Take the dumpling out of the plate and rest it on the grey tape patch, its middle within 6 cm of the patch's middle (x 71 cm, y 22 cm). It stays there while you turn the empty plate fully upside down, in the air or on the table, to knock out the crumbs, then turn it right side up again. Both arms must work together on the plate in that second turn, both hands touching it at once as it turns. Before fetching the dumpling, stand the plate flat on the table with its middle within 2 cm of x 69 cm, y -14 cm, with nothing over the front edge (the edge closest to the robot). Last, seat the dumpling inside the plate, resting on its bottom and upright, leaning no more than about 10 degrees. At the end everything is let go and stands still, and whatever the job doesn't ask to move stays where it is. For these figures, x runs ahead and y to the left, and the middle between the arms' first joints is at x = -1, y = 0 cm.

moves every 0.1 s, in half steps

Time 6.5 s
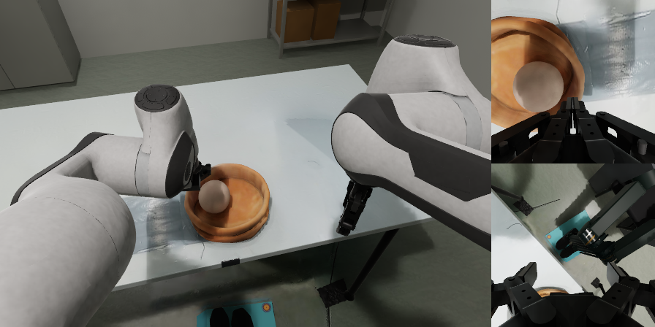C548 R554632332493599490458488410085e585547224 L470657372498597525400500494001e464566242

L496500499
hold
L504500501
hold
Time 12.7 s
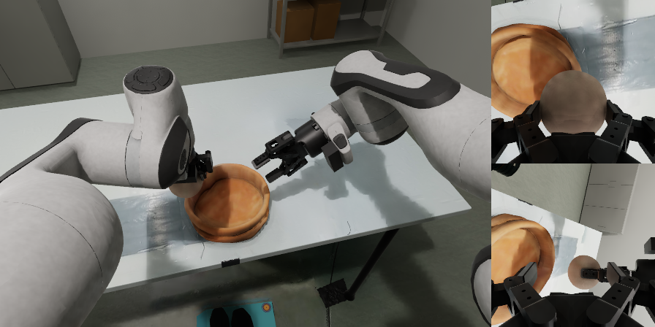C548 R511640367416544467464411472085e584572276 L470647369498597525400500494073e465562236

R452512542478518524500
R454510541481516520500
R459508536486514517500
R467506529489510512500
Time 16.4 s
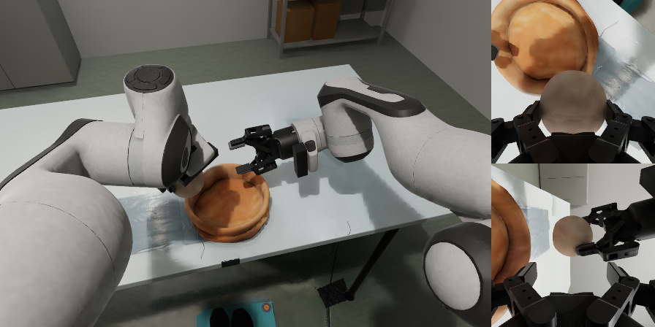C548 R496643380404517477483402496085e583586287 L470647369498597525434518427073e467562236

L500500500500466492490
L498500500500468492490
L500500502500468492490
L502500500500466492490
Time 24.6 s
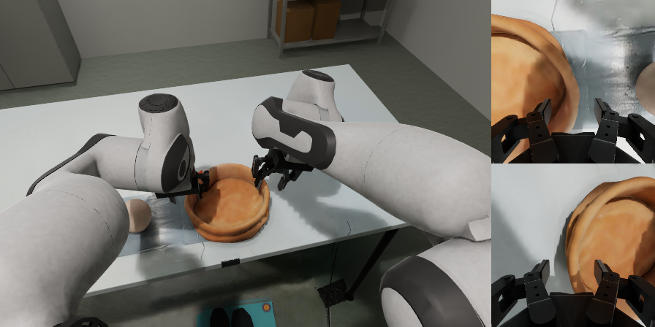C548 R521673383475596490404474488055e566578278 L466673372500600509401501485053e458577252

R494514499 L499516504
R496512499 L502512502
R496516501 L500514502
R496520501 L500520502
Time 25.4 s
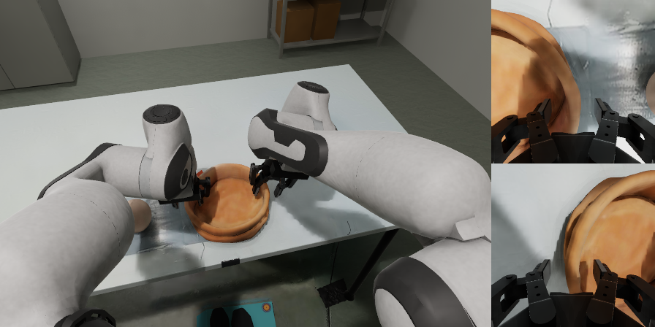C548 R519680382475596490404474488053e564580278 L467680373500600509401501486053e458580254

R496510501 L500510502
R498502502500500500460 L500502502502500500460
R500498502500500500460 L500498502502500500460
R502498500498500500460 L500498500500498500460
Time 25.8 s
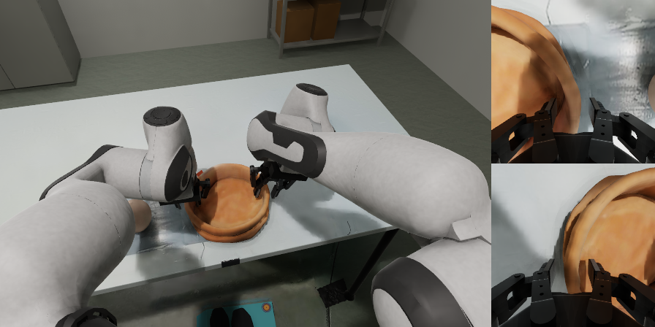C548 R519680382475596490404474488036e564580279 L466681374500599510401501485035e458581254

R502500500498500500460 L500498498500498500460
R502500502500500500468 L500498498500500500470
R500500502500500500477 L498498498500500500479
R500502500500500500481 L498504498498500500483
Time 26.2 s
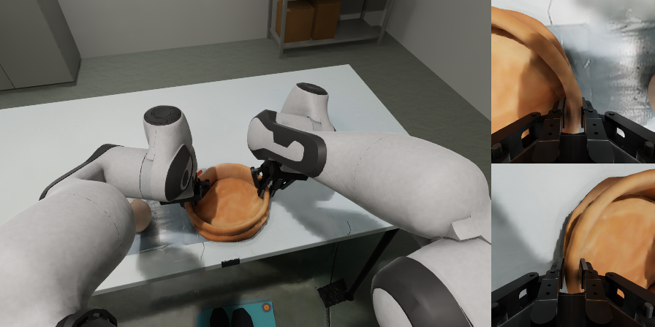C548 R519680382475596490404473488018e564581279 L467680374500599510401501485016e458580254

R500500500500500500481 L498504498500500500484
R500500500500500500482 L498504500500500500484
L498502500
L498502500
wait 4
R502486509504500501490 L501488504502498502490
R505474515505498503490 L506472512505498503490
R513456534517494508490 L515450524517494508490
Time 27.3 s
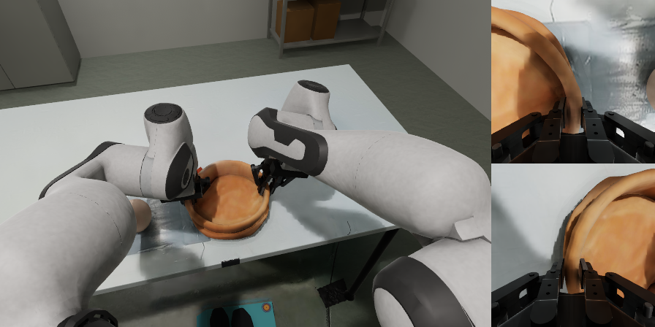C548 R519678385473596493405473485018e565580278 L467677375499599513401501484016e459579253

R519448543524492513490 L522436530526492514490
R523452546529492517490 L528436531531492517490
R521458546529492517490 L528444529531492517490
R522458550531492517490 L528448533531492515490
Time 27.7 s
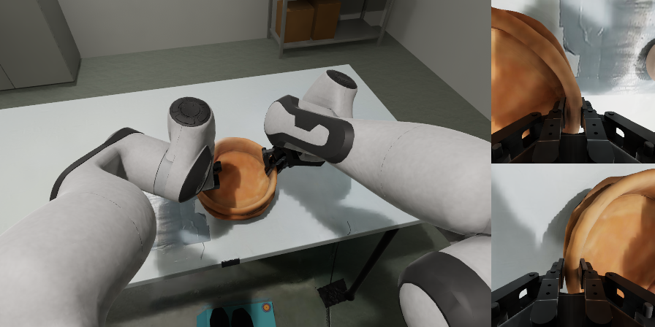C548 R524668395463592511409467473018e570576277 L473664382487593534403494478016e466573249

R522456550531492517490 L529446533531492517490
R524454550531494519490 L531444536531492517490
R524456548529494519490 L531446536531492517490
R522456548529494519490 L531446536529494517490
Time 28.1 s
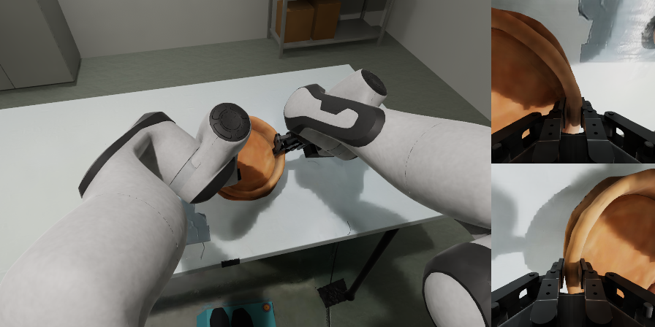C548 R529660406452583528415464461018e575574277 L480653389474581552405489471015e473572247

R524452548529494519490 L533446536529494517490
R524450548529494519490 L535444536529494517490
R526452549529496519490 L534446538531494517490
R524452548529496519490 L533448538531496519490
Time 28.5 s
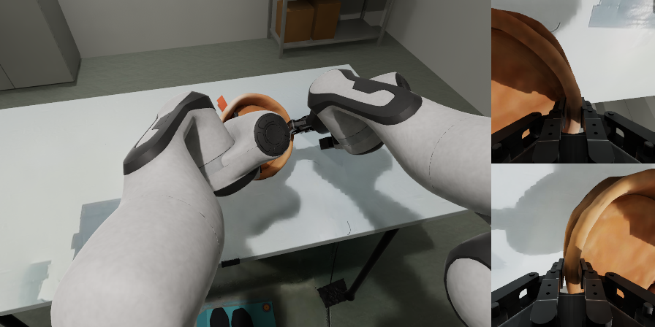C548 R534652415442571541420463452018e581575278 L486643396465567565407484466015e480572247

R524450546529496519490 L533446536531496519490
R525446544529496519490 L533444534529496517490
R525446543528498521490 L534442532531496517490
R524444540530498521490 L534442530531496519490
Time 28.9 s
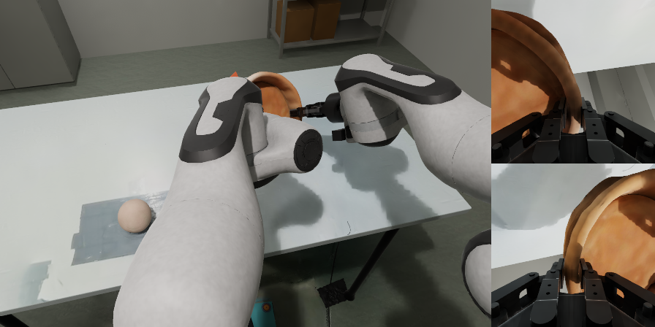C548 R541641426433551554427465442018e588578281 L495631403455544578411480460015e489576247

R524444538530498521490 L535442528531496519490
R527440535530498521490 L537438527533498520490
R526438532532498521490 L536438524533498520490
R523436528532498521490 L533436520534500520490
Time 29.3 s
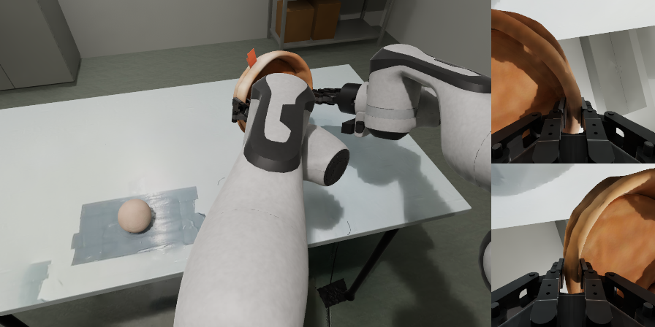C548 R547630433427528562432469434018e595581283 L503618407450519584414476455015e496581248

R523434524534498522490 L533436518534500520490
R523432517534498524490 L532434511534500520490
R524432513534498524490 L533432507534500520490
R521430507536500524490 L533434501536500520490
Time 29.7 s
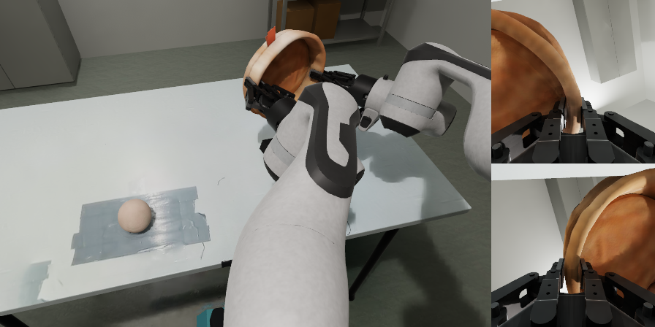C548 R552616438425500566436475427018e601584285 L510605409450491586418475449015e503585248

R520430502536500524490 L529434498536502520490
R517432496534500524490 L526436492534502520490
R516432491534500524490 L526436485534502520490
R514430483536500524490 L523436480536504520490
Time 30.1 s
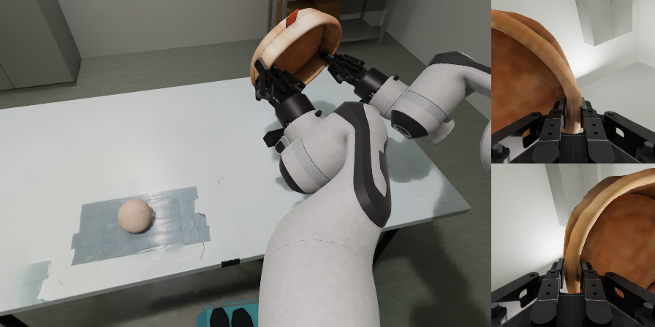C548 R556602438428472563439484423018e607587285 L515592407455462581421475444015e508589247

R513432478536500522490 L522438474536504520490
R510436472534500522490 L519442469535504518490
R509436467534500522490 L518440465535504518490
R506436462534500524490 L515442460534504520490
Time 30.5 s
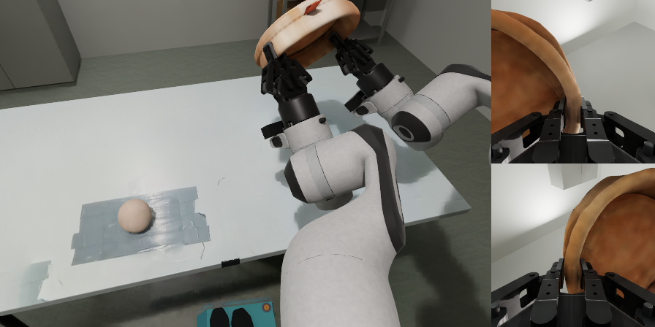C548 R559589433435446554439494421018e611589285 L519580400464436568424478439015e513591245

R505440458534500524490 L514444456534504520490
R504442454534500522490 L513448452534504520490
R505440450534500520490 L511450449535504518490
R503444449534500520490 L512452447535504518490
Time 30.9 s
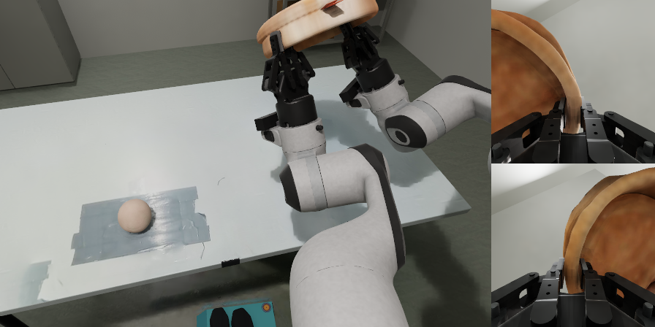C548 R560576424446425538438505422018e613592286 L521569390477417550426482435015e516593243

R503446448534500522490 L510454447534504520490
R502450445534500522490 L508456444534504520490
R500450445533498520490 L508460444535504518490
R500450445535498518490 L509462443535504518490
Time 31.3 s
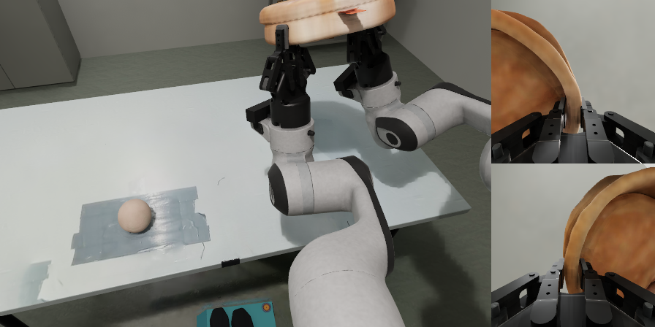C548 R562565413459411518436514425018e614595287 L523561378491404528427487433015e518596244

R499454449533498518490 L508464446531504517490
R497474467520498511490 L505478468520502511490
R498482473517498508490 L506484475517502508490e505518505
R503478470519498508490 L508482471519502508490
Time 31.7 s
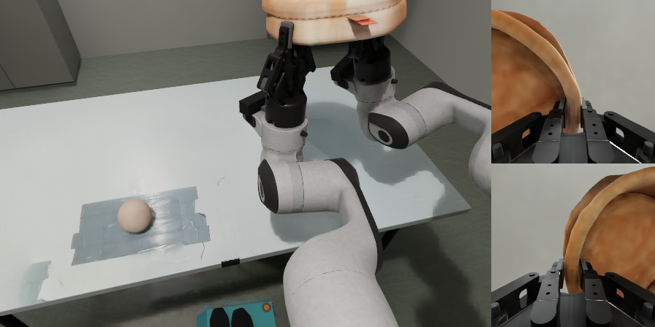C548 R562558406467406503434520428018e612598289 L524557371500401513428491431015e518599245

R499478469521498509490 L507482469521502509490
R495484476515498507490 L503486478515502505490
R497490485509498504490 L505488487510504502490
R499492487507498504490 L507490489508502502490
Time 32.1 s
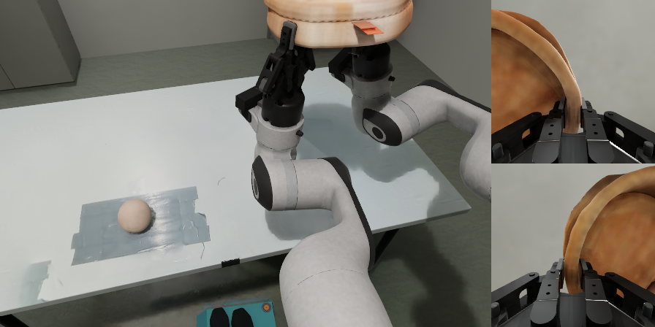C548 R562555403472404495433523429018e609601291 L524555367505400504428494431015e518602247

R499492485509498504490 L505490487507502504490
R497492485509498504490 L505490485509502504490
R497492487510498502490 L503490488509502504490
R499492485510500502490 L505490487510502502490
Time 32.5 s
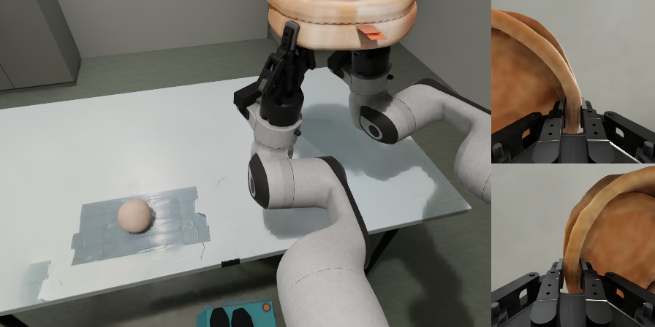C548 R563553400475404490433525430018e608602292 L524554365508400499428495430015e517603247

R499492487510500502490 L505490489510502502490
R496498491 L504492493506502501490
R495500495 L503494497
R497502497 L503496497
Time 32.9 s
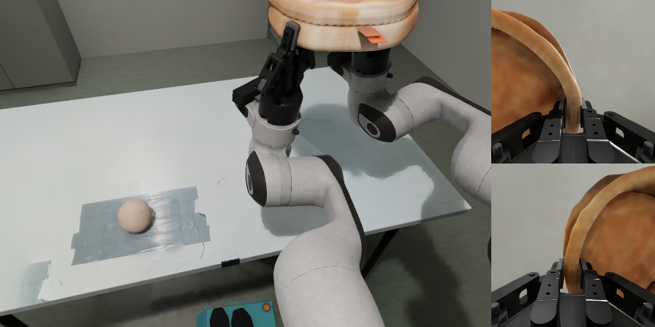C548 R563552399476404486432527432018e607604293 L524554363509401495428497430015e517604248

R497502497 L505494497
R497502497 L505494497
R497502497 L505494497
R495504497 L503496497
R495504497 L502496498
R494504499 L502496498
R494504499
R492504498
R492506498
R492506498
R491518512489500493490 L497506514489500493490
R490530526478500487490 L495512530480500489490
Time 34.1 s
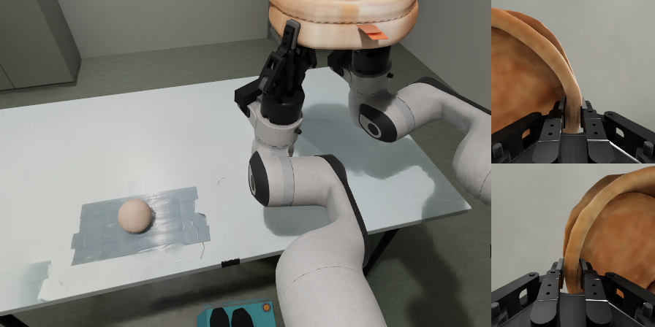C548 R563554401474404491433525430018e608603292 L524554365506400499428496431015e517603248

R491542539469500481490 L496520544469500485490
R490544543467500480490 L495522548467500482490
R487548548466498480490 L492528554465500482490
R489550549466498480490 L492530554467498482490
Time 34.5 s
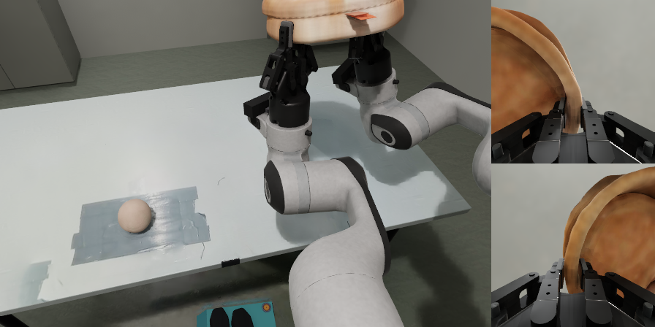C548 R562563411462409513436516425018e613597288 L524559376493403524426489433015e519598244

R491552549466498478490 L494534556466498480490
R493550548466498478490 L496536556467498480490
R494552546468498479490 L496538556467498480490
R494556544468498479490 L494542556467498482490
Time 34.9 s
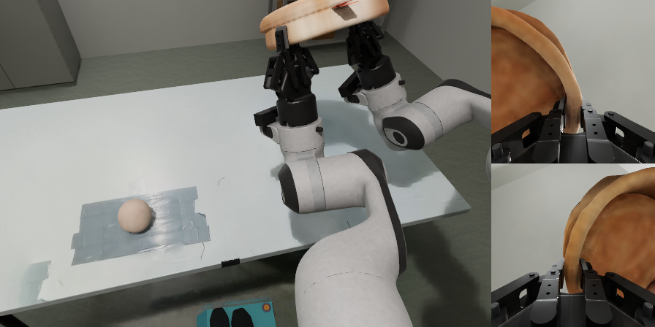C548 R562572421450419532438507422018e614593286 L523566386481412544425484436015e518594243

R493558541468498479490 L494546554467496482490
R493556539466498478490 L493546552467496480490
R493558539466498476490 L491550551467496480490
R492560535466496478490 L491552549467496480490
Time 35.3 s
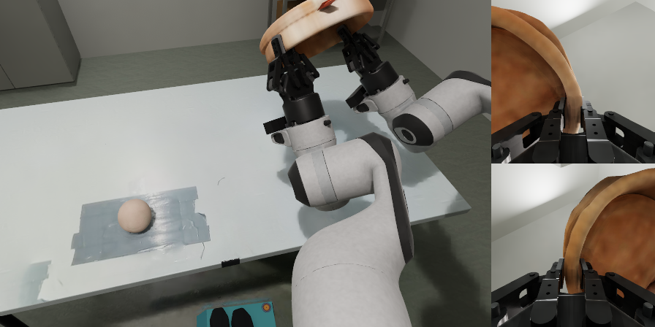C548 R562586431438441551439496421018e613589285 L522577398467432565423479439015e514592244

R493562531468496479490 L490556545467496480490
R493560529466496478490 L490558543466496480490
R493560523466496476490 L488558536466496480490
R492560519466496476490 L486560534466496480490
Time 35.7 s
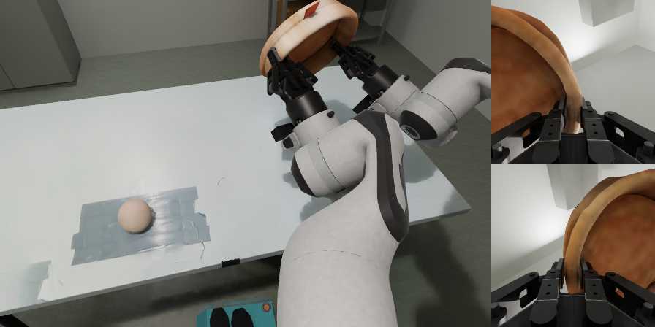C548 R561599437429466561439486422018e609587285 L521588405457456579421477443015e510591247

R491562512468498479490 L486564528467498480490
R492562508468498479490 L486566526467498480490
R491562502466498478490 L484568517466496478490
R490560498466496478490 L485568513466496478490
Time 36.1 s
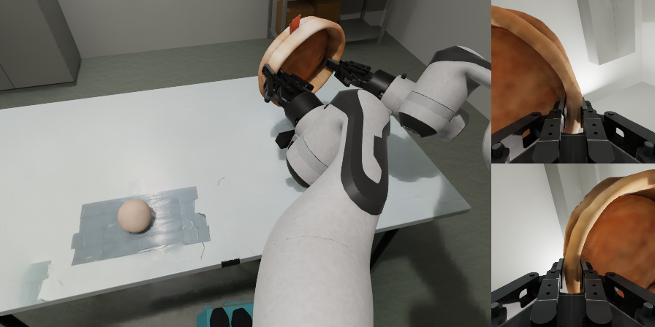C548 R561612439425493566437477426018e605585285 L519600410451484585418476448015e506590249

R490560492466498478490 L482568508466498480490
R491562486466498478490 L481572504466498480490
R488562479466498478490 L480572498466498480490
R490560473466498478490 L479572491466498480490
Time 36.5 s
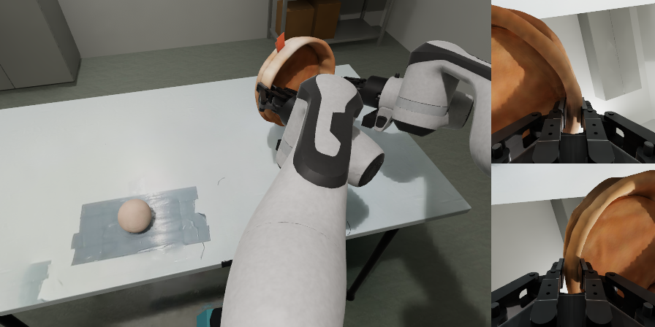C548 R559625436425520563434470431018e600582284 L516613409449512585415477453015e501587250

R489560467464500478490 L478576487464500480490
R488558462464500478490 L475576482464500480490
R487554458466502478490 L474574478466500480490
R487556456466502478490 L477576474466502480490
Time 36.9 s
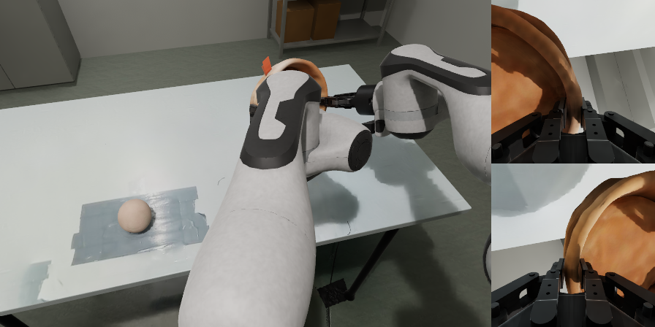C548 R557636430430544556429465439018e595579282 L512624406453537580412479458015e496583250

R489554450466502478490 L478578470464502480490
R487550450466502480490 L474574468464502480490
R487548446466504480490 L477574464466504480490
R488546444467504480490 L478574462466504480490
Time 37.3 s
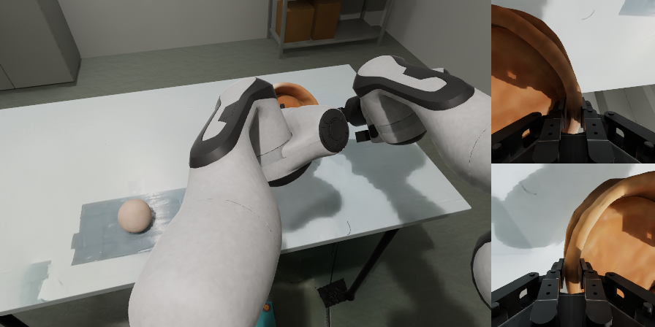C548 R555648420440566544422463449018e589575279 L508637400461561569408483464015e489579250

R488544442467506482490 L478572462466504480490
R488542442467506482490 L478572460466504480490
R488540442467506482490 L480572459466506480490
R488538442467508482490 L479572458465506482490
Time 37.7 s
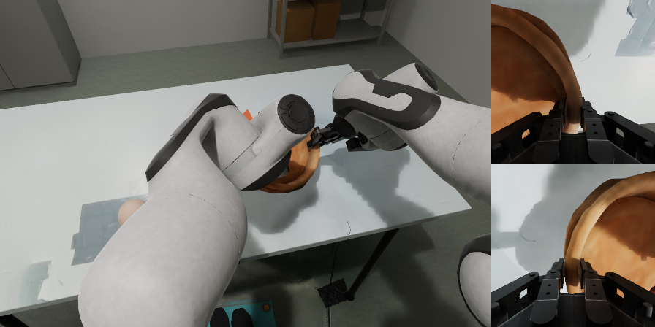C548 R552659407453584526415464462018e583573277 L503651391475582551405489472015e481576250

R488536442467508482490 L480570459463508482490
R490536443467508482490 L483572457463508482490
R490536444467510482490 L482574461463508482490
R489536446467510482490 L482576461463508482490
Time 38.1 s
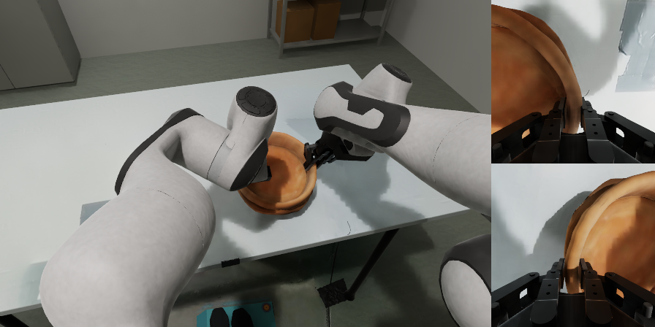C548 R550668395466594506408468476017e579573277 L499663383489595530402495479015e474578253

R492534455471510485490 L485572466467508484490
R491526465478510489490 L490562473474508488490
R495520474483508492490 L493552478479506491490
R499506487491504496490 L497534485487502495490
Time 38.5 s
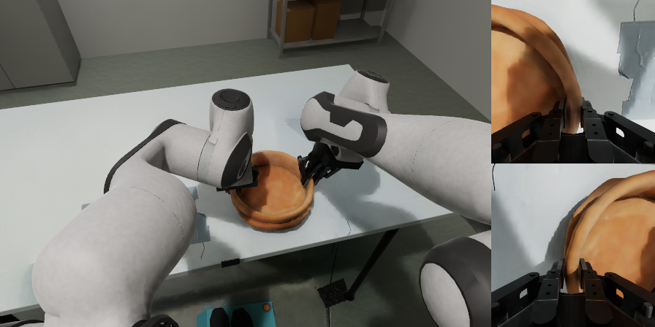C548 R549675387474596493405473485017e576576278 L497672379498599515401500484015e470583256

R497506495 L496532489493500496490
R499510496498502500490 L498536489494502499490
R497518493 L497542487494502499490
R497512497498502500490 L496538491
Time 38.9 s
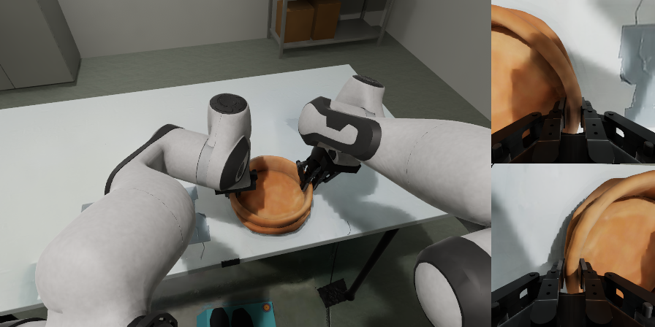C548 R548678386475596491405473486017e575577279 L496675378499599513401501485015e469584257

R497506497 L496530489496500499490
R497504495 L498530489
R497506495498504500490 L498532489494502499490
R497508497 L498532491494502499490
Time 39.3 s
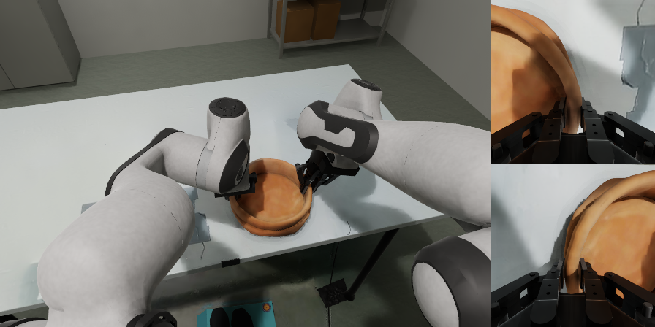C548 R548680385475596490404474487017e575577280 L496677378499599512401501485015e469585258

R497504497498502502525 L498528491494500499527
R496504499500502502525 L496526489494498499527
R497504497500502502525 L498526489496500499526
R497498503502502502517 L500522490496502499518
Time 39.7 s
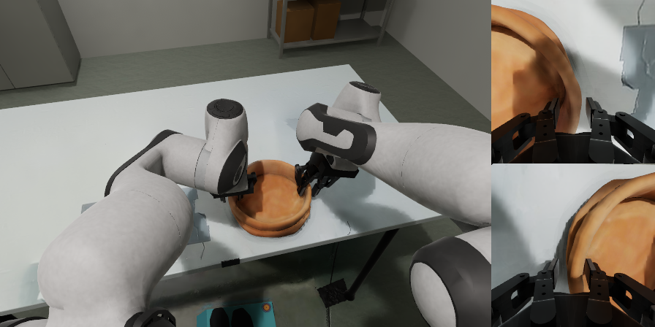C548 R549682385476596489404474488037e575578280 L496679378500599512401502485038e469585258

R495492503502500502509 L503518488496502499509
R495492503 L501518488
R498496502 L499514494
L500508498
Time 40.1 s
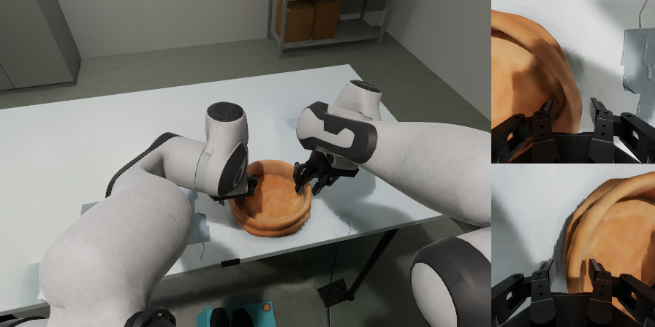C548 R548681385475596490404474488042e575578280 L496681377500599510401501485042e469586258

L500504498
hold
hold
hold
R502492500500500500540 L500484498500500500540
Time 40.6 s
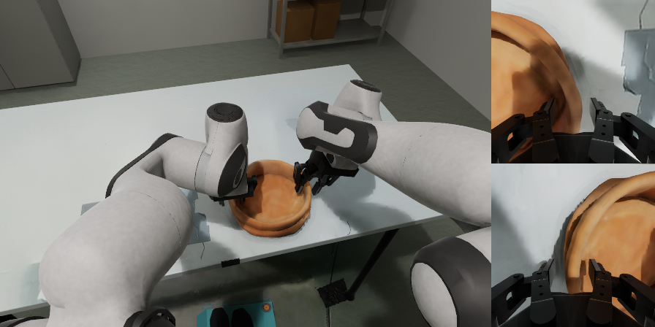C548 R548681385475596490404474488042e575578280 L496681376500600510401502486042e468586258

R504484501500500500540 L501466496500500500540
R508472502500500500540 L497444493500500502539
R510468502498500500531 L496434489500500502530
R510466502498500500523 L480442487500500500521
